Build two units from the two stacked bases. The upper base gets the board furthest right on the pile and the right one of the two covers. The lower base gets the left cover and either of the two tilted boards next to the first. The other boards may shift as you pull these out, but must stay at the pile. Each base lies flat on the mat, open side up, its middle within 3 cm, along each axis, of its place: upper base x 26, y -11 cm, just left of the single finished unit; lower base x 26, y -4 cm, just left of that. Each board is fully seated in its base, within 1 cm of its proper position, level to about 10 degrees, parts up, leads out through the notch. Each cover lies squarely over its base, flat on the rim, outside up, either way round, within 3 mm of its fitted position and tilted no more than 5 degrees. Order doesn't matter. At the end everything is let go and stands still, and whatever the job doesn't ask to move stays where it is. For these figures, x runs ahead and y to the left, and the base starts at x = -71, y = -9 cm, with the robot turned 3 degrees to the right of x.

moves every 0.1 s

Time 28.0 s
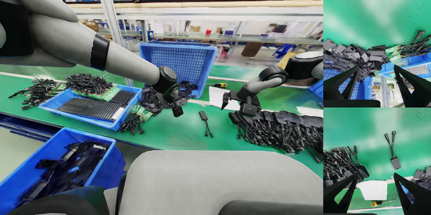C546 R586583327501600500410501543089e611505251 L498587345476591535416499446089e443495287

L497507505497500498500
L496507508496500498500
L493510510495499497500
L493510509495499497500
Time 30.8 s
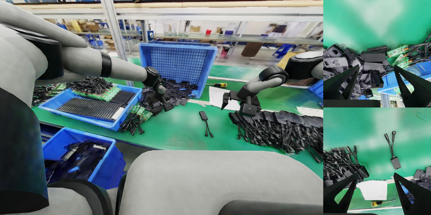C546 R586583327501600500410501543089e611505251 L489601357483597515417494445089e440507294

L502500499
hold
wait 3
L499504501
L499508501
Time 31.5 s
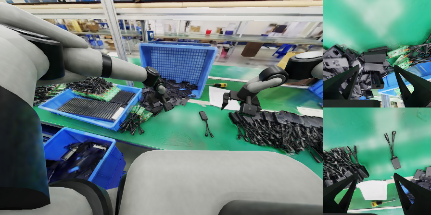C546 R586583327501600500410501543089e611505251 L489602356484598514417494445089e440508294

L499511501
L499511501
L498509502
L498509501
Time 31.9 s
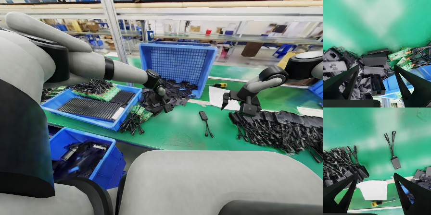C546 R586583327501600500410501543089e611505251 L489605357484598514417494445089e440510295

L498509501
L498509501
L498508501
L498507501
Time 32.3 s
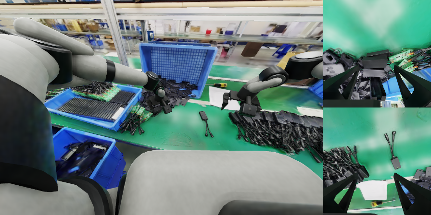C546 R586583327501600500410501543089e611505251 L489607357484598513416494446089e440511296

L498507501
L498507502
L498506501
L498505501
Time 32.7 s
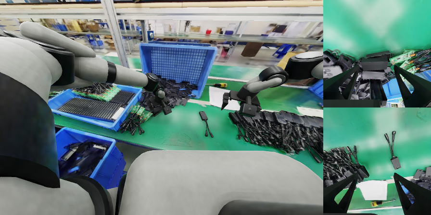C546 R586583327501600500410501543089e611505251 L489609357484598513416494446089e441512297

L498506501
L497507502
L497507502
L497507502
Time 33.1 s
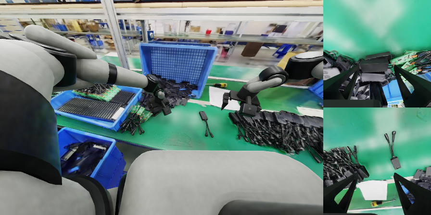C546 R586583327501600500410501543089e611505251 L488611357484598513416494446089e441513297

L498507502
L498505501
L499503501
L499502501
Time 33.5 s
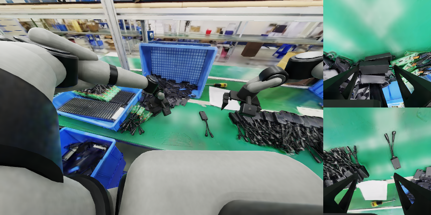C546 R586583327501600500410501543089e611505251 L488612357484598513416494446089e441514297

L498502501
L498502501
L498502501
hold
hold
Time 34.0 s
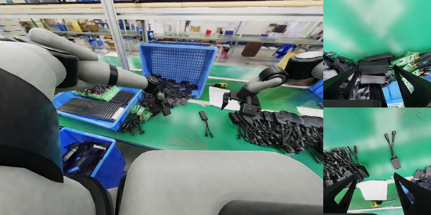C546 R586583327501600500410501543089e611505251 L488612357484598514416494446089e441514297

hold
L499500501501499500460
L499500500500499500460
L501500501500500499460
